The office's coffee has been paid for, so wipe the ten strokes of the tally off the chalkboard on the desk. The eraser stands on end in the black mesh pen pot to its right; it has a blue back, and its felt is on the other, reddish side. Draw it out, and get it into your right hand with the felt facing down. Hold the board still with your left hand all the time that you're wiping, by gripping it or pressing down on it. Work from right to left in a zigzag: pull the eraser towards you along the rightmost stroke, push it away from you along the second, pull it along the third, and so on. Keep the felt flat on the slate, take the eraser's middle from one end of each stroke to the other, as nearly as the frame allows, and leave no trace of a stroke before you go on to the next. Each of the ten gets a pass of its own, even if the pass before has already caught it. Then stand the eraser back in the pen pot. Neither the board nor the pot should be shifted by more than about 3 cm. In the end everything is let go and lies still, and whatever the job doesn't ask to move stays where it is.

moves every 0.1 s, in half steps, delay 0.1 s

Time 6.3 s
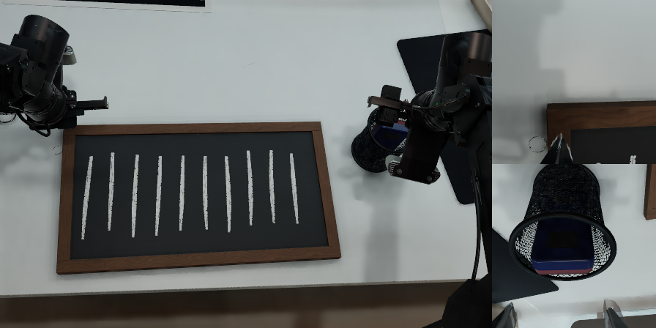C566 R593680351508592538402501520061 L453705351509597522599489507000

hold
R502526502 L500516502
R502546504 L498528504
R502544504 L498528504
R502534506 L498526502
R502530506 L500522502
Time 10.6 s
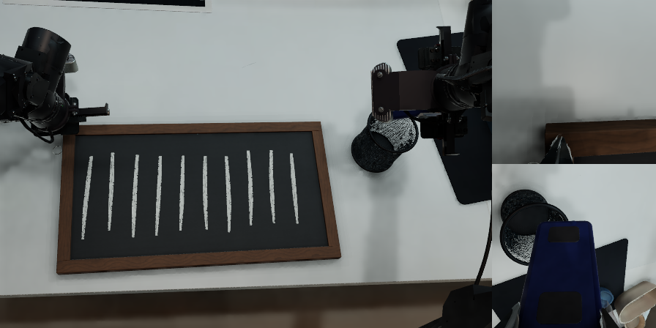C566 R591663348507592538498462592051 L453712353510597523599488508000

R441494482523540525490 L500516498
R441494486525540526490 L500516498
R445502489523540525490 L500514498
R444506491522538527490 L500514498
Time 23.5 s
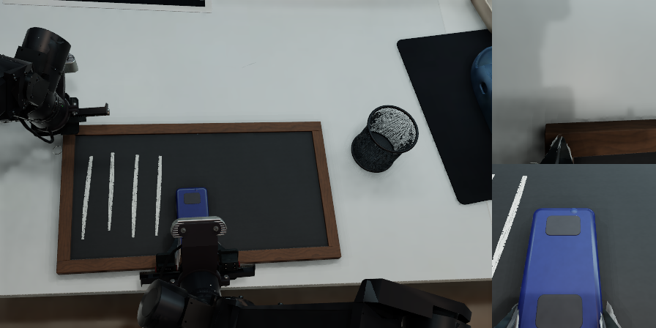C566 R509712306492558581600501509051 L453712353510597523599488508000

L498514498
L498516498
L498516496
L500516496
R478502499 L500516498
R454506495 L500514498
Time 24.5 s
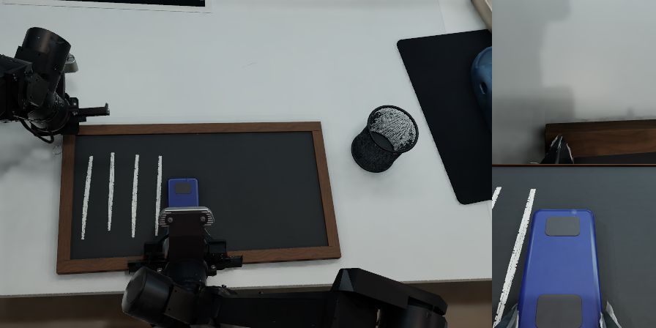C566 R505713312495556582600500506051 L453712353510597523599488508000

R488502565496494500490 L500516496
R488502565496494500490 L500514496
R490502568498494502490 L500516498
R490502568498494502490 L498516498
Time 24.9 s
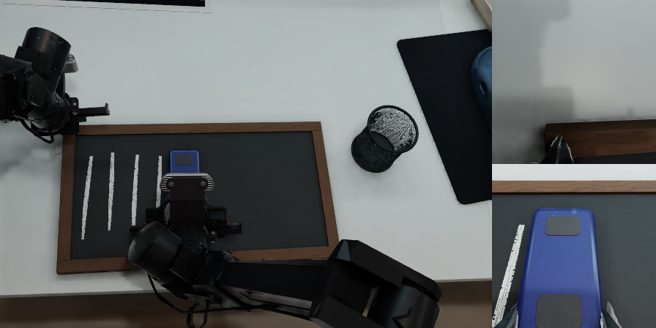C566 R505713325495557582600499506052 L453712353510597523599488508000

R470502538498494502490 L498516496
R449502511498494502490 L500516496
R438502492496494502490 L500516496
R442502493 L500516498
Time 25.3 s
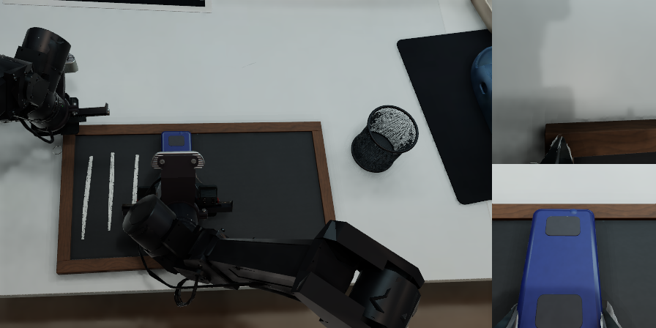C566 R500713332495556582600499507052 L453712353510597523599488508000

R466504468 L500514498
R487504443 L500514496
R496504428 L498516496
R498506426 L498516498
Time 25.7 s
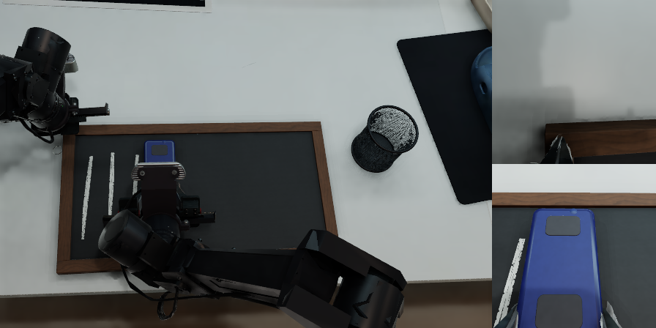C566 R494713326494556582600499507052 L453712353510597523599488508000

R500506428 L500516498
R500506428 L500516496
R500506426 L500514496
R502506426 L500516498
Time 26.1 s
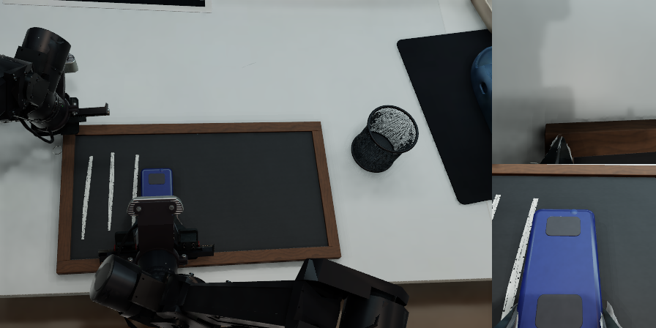C566 R494713313494556583600499508051 L453712353510597523599488508000

R485506451 L498516498
R465504476 L498516496
R452504493 L500516496
R448504493 L500516496
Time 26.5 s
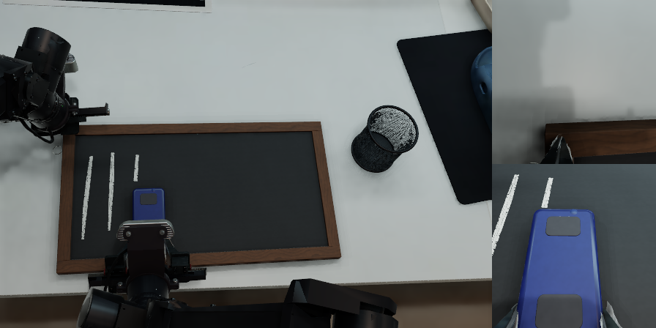C566 R490713305494556583600500508051 L453712353510597523599488508000

R467504520 L500514498
R485504547 L498516498
R496504566 L498516496
R494504568 L500514496
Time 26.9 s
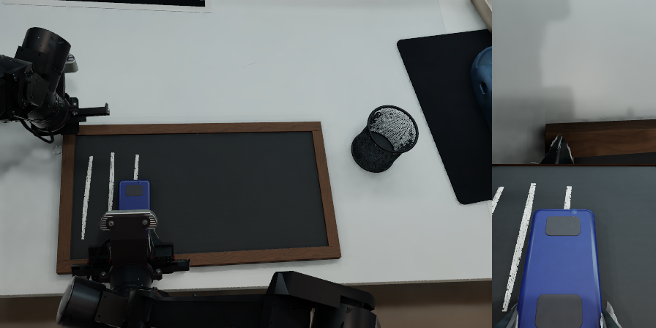C566 R485713311495556583600500506052 L453712353510597523599488508000

R490504566496494500490 L500516496
R488502567496494500490 L500516496
R490502568496494500490 L500516498
R490502566496494502490 L498516498
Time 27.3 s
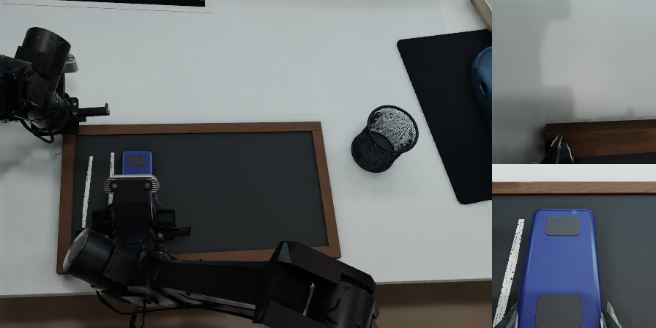C566 R485713324495556582600500506052 L453712353510597523599488508000

R470502538496494502490 L498516496
R449502511 L500516496
R438502492498494502490 L500516498
R438502490 L500516496
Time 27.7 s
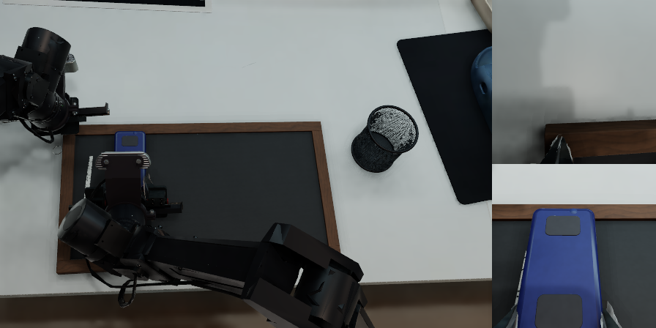C566 R480713331495557582600499507052 L453712353510597523599488508000

R464504468 L500516496
R487504443 L498516496
R498504428 L498516496
R501506422494498500490 L500516496
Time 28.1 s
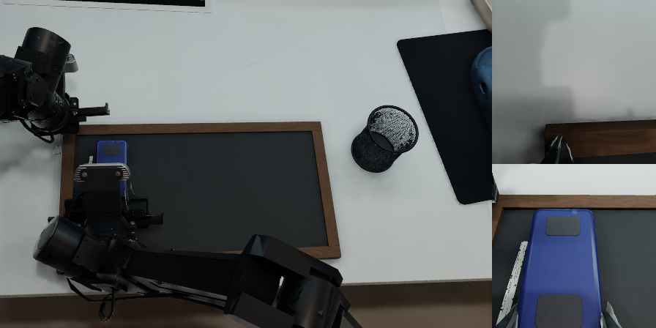C566 R474713325494555583600500508052 L453712353510597523599488508000

R503506424492498500490 L500516496
R504506426494498500490 L498516496
R504506426494498500490 L498516496
R503506424494500500490 L500514496
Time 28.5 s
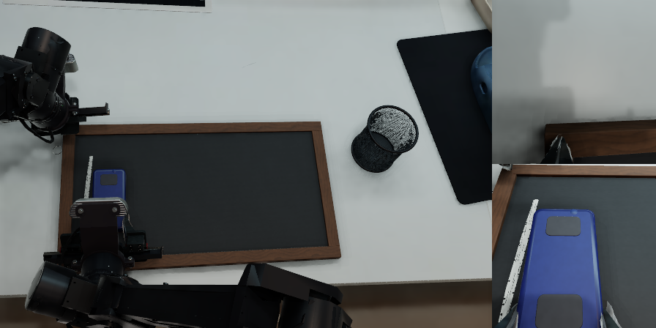C566 R475713312494556583600499508051 L453712353510597523599488508000

R487506449494500500490 L500516496
R471504474494498502490 L498516496
R464504494 L498514496
R462504496 L500516496
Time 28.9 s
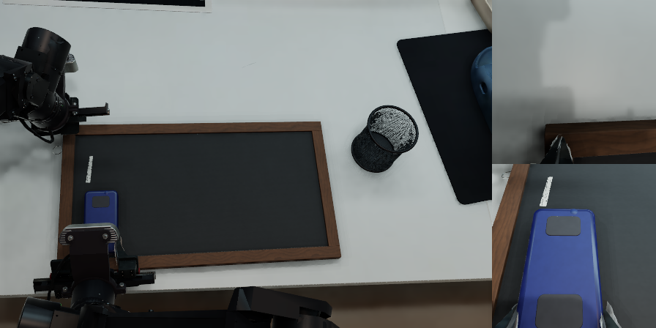C566 R472713304493556583600499508051 L453712353510597523599488508000

R473504522 L500516496
R485504547 L500516496
R490504566 L498516496
R490504570 L498516496
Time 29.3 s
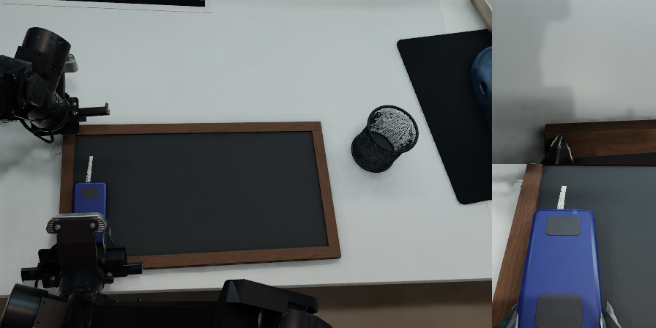C566 R468713309494556583600500507052 L453712353510597523599488508000

R488504563 L500516496
R487502555496496500490 L500516496
R490502541 L500516496
R490504531 L498514496
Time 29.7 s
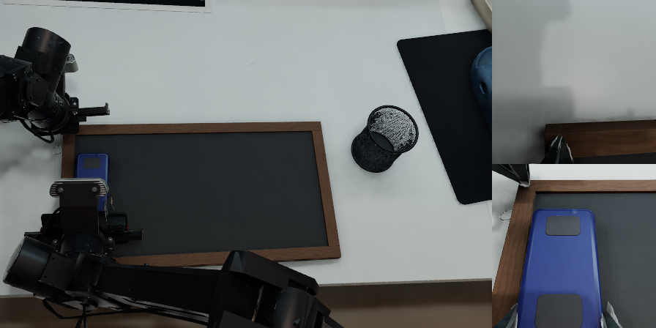C566 R467713321495556583600500506052 L453712353510597523599488508000

R490502527 L498516496
R488502525496496502490 L500516496
R491502523 L500516496
R491502519 L498514496
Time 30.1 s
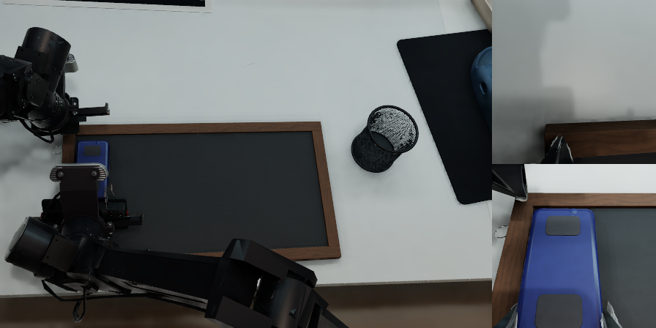C566 R467713326495557582600499507052 L453712353510597523599488508000

R491502515 L498516496
R493502510 L500516496
R494494504 L500516496
R494488502 L500516496
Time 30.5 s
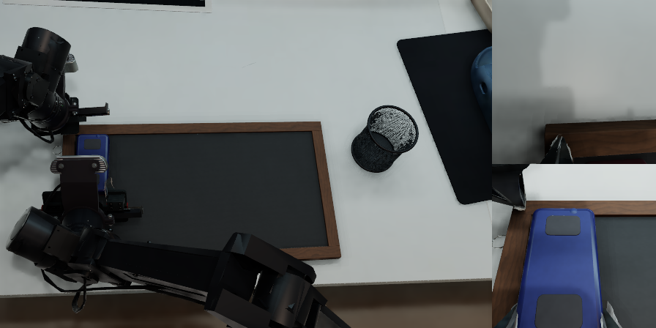C566 R466713329495557582600499507052 L453712353510597523599488508000

R494488500 L498516496
R494490500 L498516496
R492490500 L500516496
R492490500 L500516496
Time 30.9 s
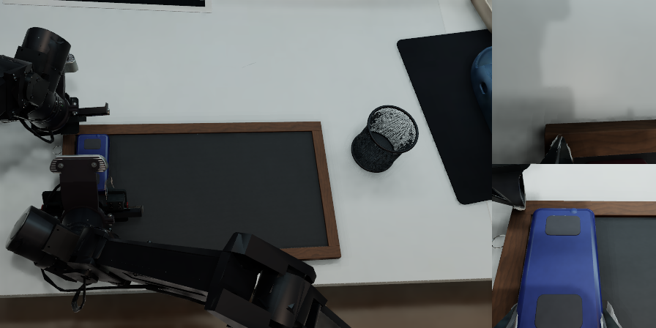C566 R466713329495557582600499507052 L453712353510597523599488508000

R494492500 L498516496
R494492502 L498516496
R494492502 L500516496
R496494502 L500516496
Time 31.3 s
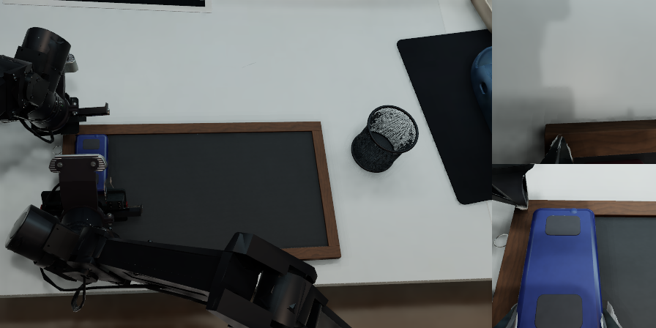C566 R466713329494558581600499508052 L453712353510597523599488508000

R498494502 L500516496
R498496500 L498516496
L498516496
L500516496
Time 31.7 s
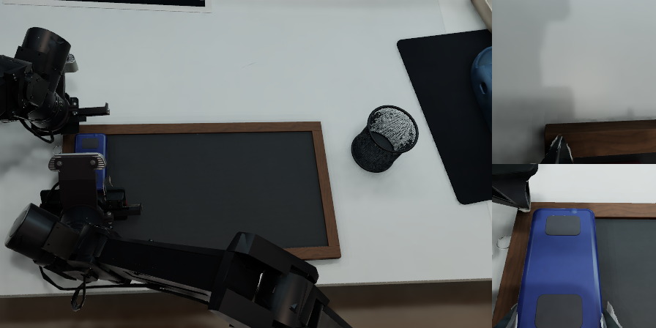C566 R466712329493558581600500508052 L453712353510597523599488508000

L500516496
R522490493498496496490 L500504496
R547482487494490492490 L498492496
R563476488493488488490 L498482494
R563476490493486486490 L498474494
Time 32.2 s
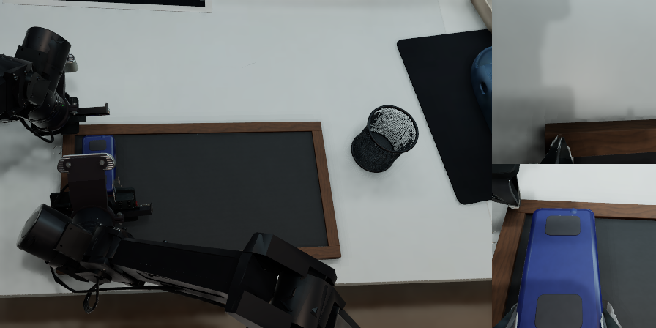C566 R471709327492560580599497512052 L453712352509597522599489508000

R562478494491482481490 L498468496
R560476498489480479490 L496464496504500500500
R560474506487478475490 L496466494
R562474508486476471490 L494470492506500500500
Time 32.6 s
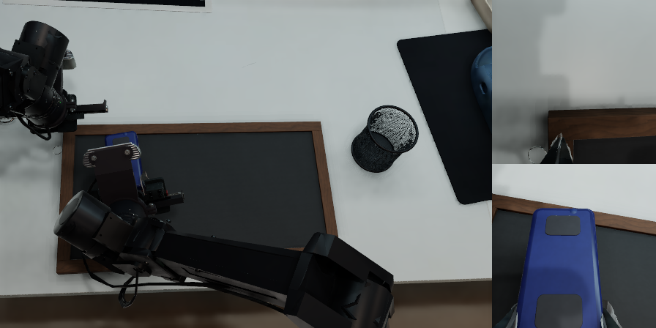C566 R483703327490565575597489522052 L453708352509597522599489508000

R564476508484474469490 L495478490506500500500
R564476508484472469490 L493478490508500500500
R564478508484472471490 L492480494508500500500
R562478508484472471490 L492480496508500502500
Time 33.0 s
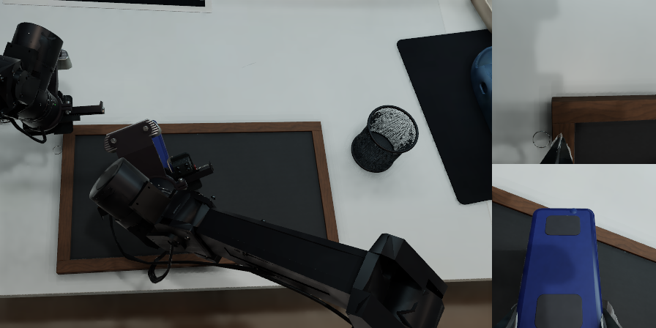C566 R494695330490572568590477537052 L452705349510596525599488508000

R562478508484472469490 L492482496508500502500
R562476508484472469490 L492480494510500503500
R560472510484472471490 L492480494510500501500
R560472508482472471490 L492480494510500503500
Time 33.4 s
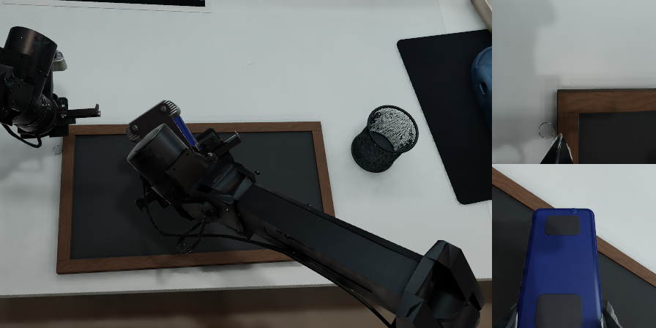C566 R506689332493579560578467553052 L451703348510595528599488507000

R560472508482472471490 L492482494510500503500
R560474506482472471490 L490482493508500502500
R562474506482472471490 L492482496508500500500
R562474506482472471490 L492482496510500501500
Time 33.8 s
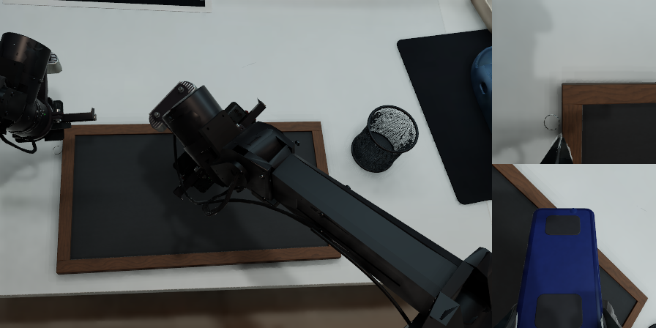C566 R517682335497585552563461567052 L450701346509594532599488507000

R562474504482474473490 L492482494510500503500
R560474504482474473490 L492482496510500503500
R560474504480472473490 L492482496508500502500
R562476506480472471490 L492482496508500502500
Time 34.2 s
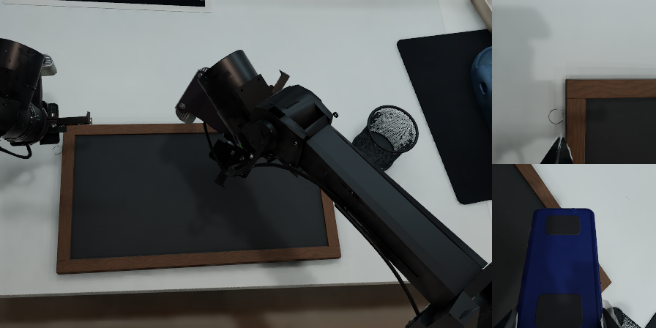C566 R529674338503589545546458578052 L449699344509593535599488507000

R564484506478472471490 L492482494510500503500
R564486504478472471490 L492482494510500503500
R564486504478472471490 L492482494510500503500
R564488504478472471490 L492482496508500500500
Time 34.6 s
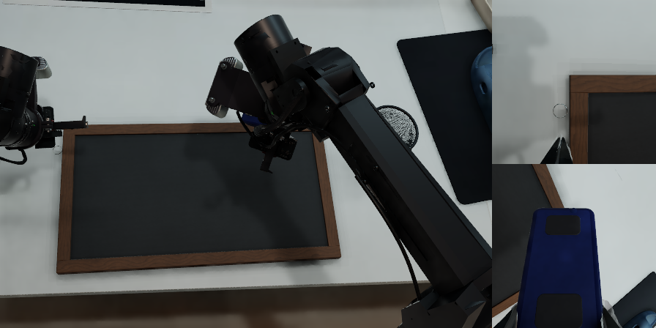C566 R541668341512592538526460588052 L448697342509592539599488506000

R568492506480474471490 L490482495508500500500
R572494506480474471490 L492482494508502500500
R572496506480474471490 L492482494510502503500
R572500506480474473490 L494482494510500503500
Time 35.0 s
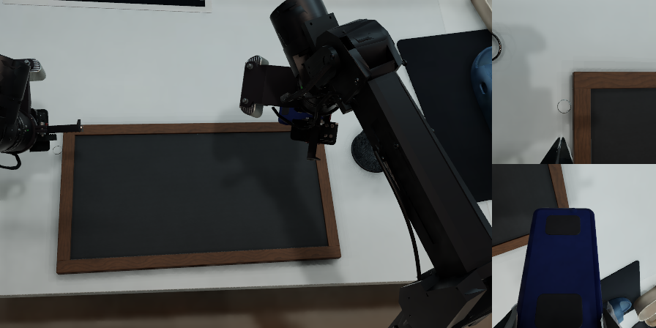C566 R553664344521592532507466594052 L447694341509590542599488505000

R570504506478474473490 L492482496510500503500
R572506508480474473490 L492482496508500500500
R572512508480474473490 L492482494508500500500
R572514508479476475490 L492484494508500500500
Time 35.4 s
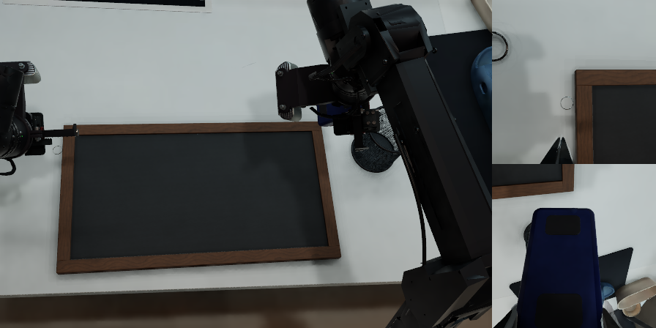C566 R567662346531591528488474596052 L446692339509589546599488505000

R570518510481478475490 L494484494510500503500
R570520510481478477490 L492482496510500503500
R566520510483478479490 L492482496510500503500
R556516507485480481490 L494484498508500500500
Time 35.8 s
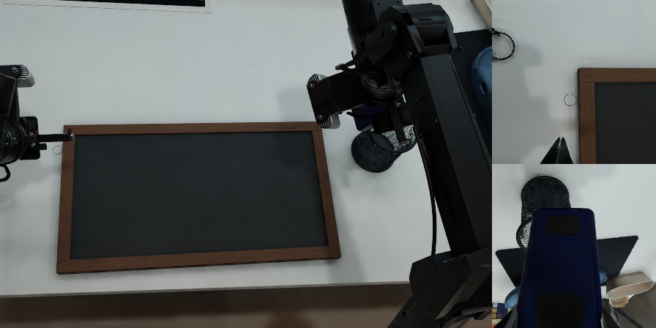C566 R580663348540588525473485595052 L445690337508587549599488505000

R544514507487484483490 L494488498506500502500
R526508504491490489490 L496490500
R522508501492492492490 L496492500
R522510499492492492490 L496492500506500500500
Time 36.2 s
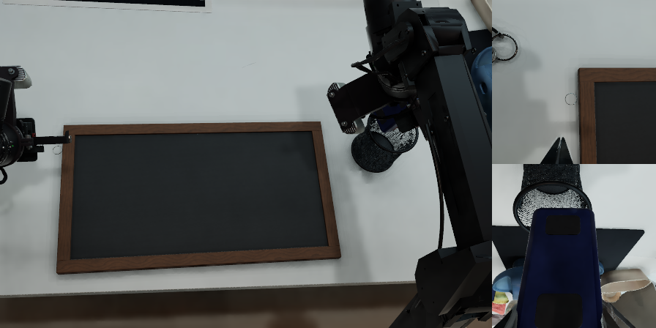C566 R587664350545586524465492593052 L444689336508586551599488504000

R524510499492494492490 L496492498
R520508499492494494490 L496490500
R518508499492494494490 L498490502
R518510499492494494490 L498492502
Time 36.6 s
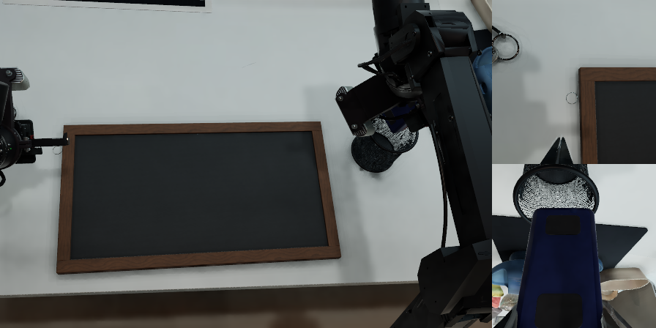C566 R591665351547585524461496592052 L444689336509585552599488504000

R518508499492496494490 L498492500
R516508499494496494490 L496492500504500502500
R510508499494498496490 L496492500
R504508498 L498494502
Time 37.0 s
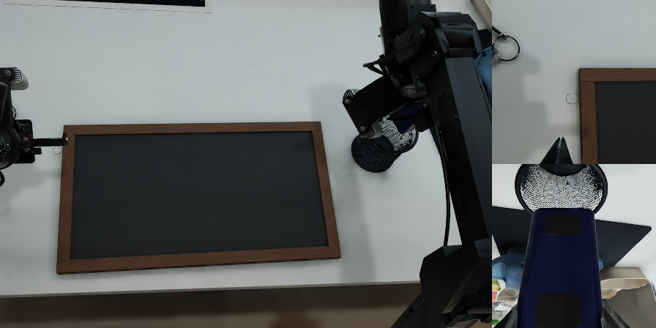C566 R594665351549584524458498591052 L444688336509585552599488504000

R502506496 L498494502
R502506496 L498494502
R502508496 L498494502
R502508496 L498496502
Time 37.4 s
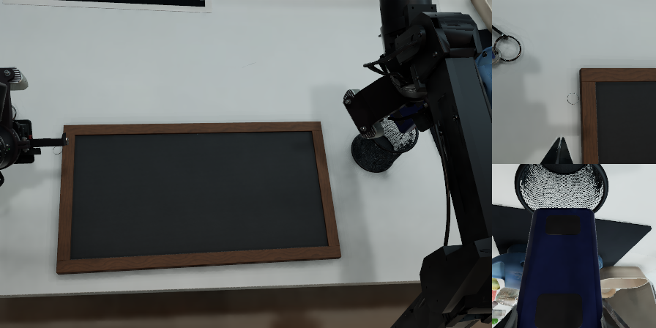C566 R594665351549584524458499591052 L443688336508585553599488504000

R502506496
R500504498
hold
hold
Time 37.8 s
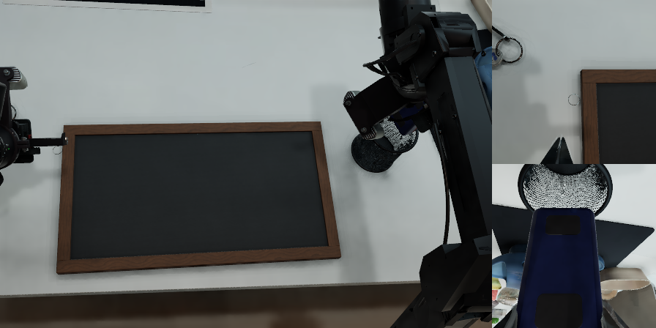C566 R594666351549584523458500591052 L443687336508584553599489504000

hold
hold
R500530502
R500560504
R498554506
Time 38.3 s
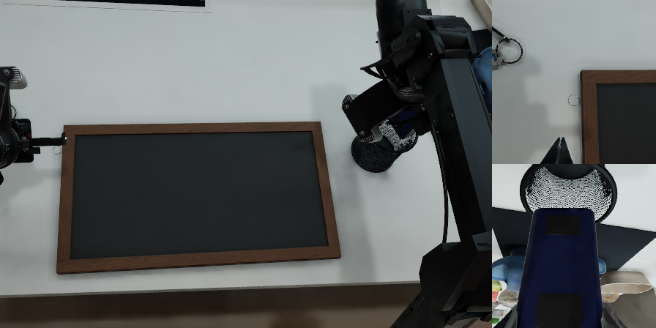C566 R594670351550584521458502591052 L443687336508584553599489504000

R497550510506500500490
R497554510506500500490
R498556508
R497528510506498502490
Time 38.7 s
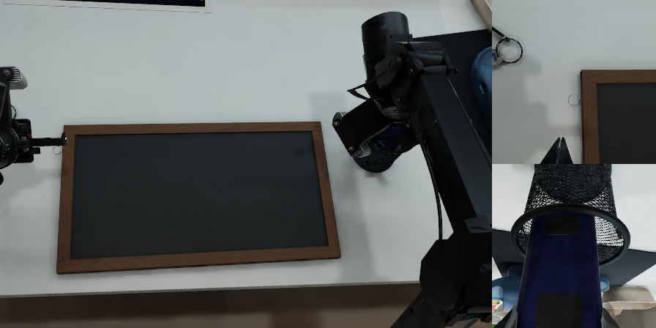C566 R594682350550584520458503591052 L443687336508584553599489504000

R498524508
R498528508
R498530504
R498524506
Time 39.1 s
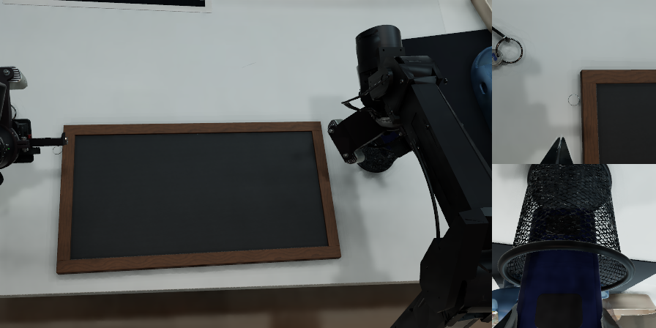C566 R594687351550584521458502591052 L443687336508584553599489504000

R498522506
R498516506
R498514504
R498514504
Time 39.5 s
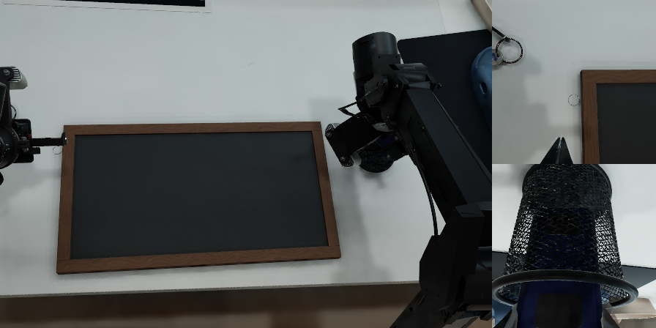C566 R594691351550584522458501591052 L443687336508584553599489504000

R498518504
R498518504
R498512504
R498506504
